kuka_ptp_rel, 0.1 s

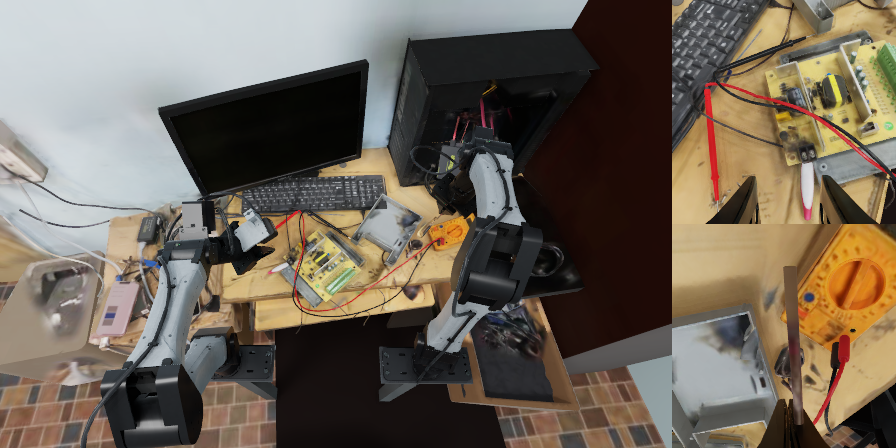R joints -13 100 87 -69 -7 32, 344 -286 146, 14 9 -99, -68 -72 -16, 2. L joints 5 56 39 -42 39 56, 237 146 152, 46 -58 -67, -85 -51 -13, 32. Camera -145 -8 893, 51 -1 -86, 1 -100 2

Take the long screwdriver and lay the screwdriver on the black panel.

R: PTP_REL {A1 -1.10, A2 0.49, A3 0.59, A4 0.07, A5 0.36, A6 -1.57}
R: GRIP(0.0)
L: PTP_REL {A1 1.14, A2 0.69, A3 -0.26, A4 -0.27, A5 0.79, A6 1.12}
L: GRIP(31.3)
